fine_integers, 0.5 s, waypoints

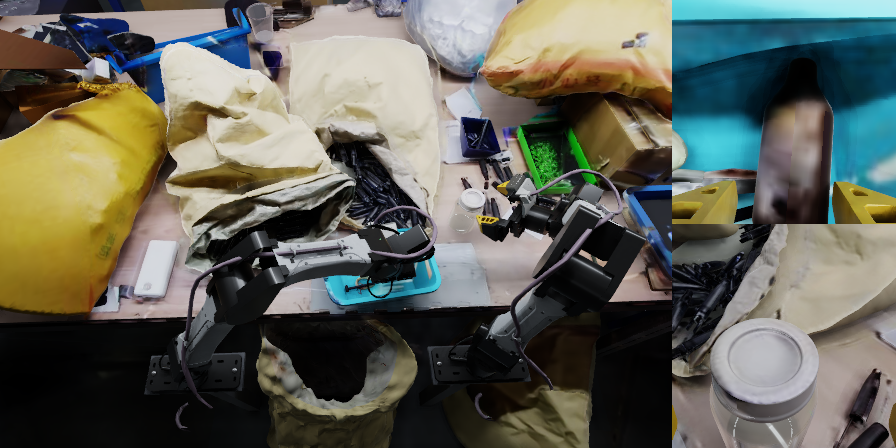R 338 -378 125, 63 69 -36, 76 -64 9, 93. L 216 -144 46, 31 -24 -92, 5 -96 27, 41. Camera -163 -10 926, 50 0 -87, -3 -100 -2
33816,-37823,12499,-20554,-10306,-14763,9285,21562,-14377,4629,28383,1325,4460,4136

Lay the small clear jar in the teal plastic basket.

35166,-35157,11528,-20422,-9264,-14179,9378,20919,-13077,12859,29162,1598,5030,4109
